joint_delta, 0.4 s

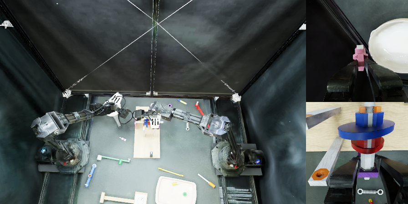R joints -25 29 -16 1 76 -25, 201 -26 96, -1 0 -100, 100 1 -1, 22. L joints 41 3 36 54 33 35, 347 232 97, 62 -5 -78, -63 56 -54, 9. Camera -218 11 1249, 43 -1 -90, 2 -100 2

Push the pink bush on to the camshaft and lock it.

R500500500500500500478 L569454589543161240491
